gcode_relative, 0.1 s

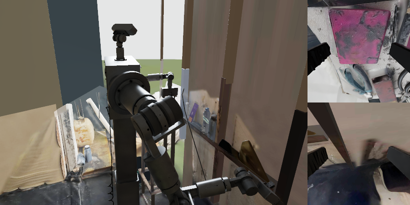R 722 -502 -12, 77 1 -64, 1 -100 0, 96. L 538 799 58, 0 0 -100, -100 -6 0, 96. Base. Head 38 40. Camera -97 -1251 846, 21 92 -34, 97 -22 0

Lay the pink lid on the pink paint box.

T2 G91 G1 X-0.1 Y0.2 Z-6.1 A-0.1 B0.1 C-0.1 S96.0
